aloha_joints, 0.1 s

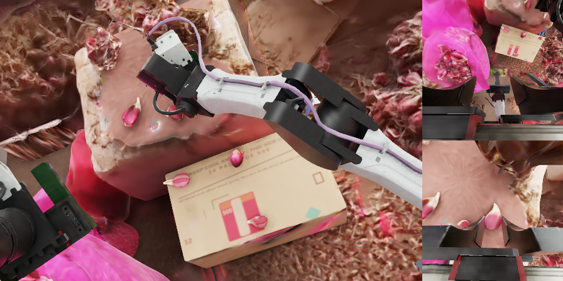R joints 29 152 126 -20 28 22, 586 22 319, 76 -10 -64, -10 -99 4, 42. L joints 11 85 109 -86 4 9, 276 279 623, 48 2 -88, 3 -100 -1, 87. Camera 2 3 1114, 49 6 -87, -46 -83 -31
[0.196, 1.489, 1.910, -1.503, 0.075, 0.157, 1.00, 0.512, 2.647, 2.192, -0.351, 0.485, 0.392, 0.48]

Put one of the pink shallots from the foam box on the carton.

[0.196, 1.489, 1.910, -1.503, 0.075, 0.157, 1.00, 0.536, 2.350, 1.907, -0.243, 0.512, 0.399, 0.40]
